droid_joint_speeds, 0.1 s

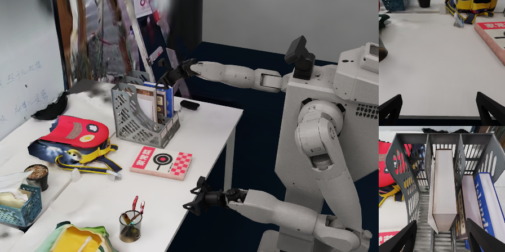R joints -52 -40 43 89 -84 -46 -44, 810 -232 321, 82 3 -57, 4 -100 0, 59. L joints -30 4 3 -125 5 25 0, 453 249 82, 94 1 -34, 1 -100 0, 89. Torso joints -345. Base. Camera -38 1471 1360, 31 -77 -56, -93 -37 0

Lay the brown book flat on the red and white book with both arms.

[-0.12, -0.03, 0.04, -0.11, 0.04, 0.08, 0.08, 0.35, 0.00, 0.00, 0.00, 0.00, 0.00, 0.00, 0.00, 0.01, 0.000, 0.000, 0.000, 0.00]
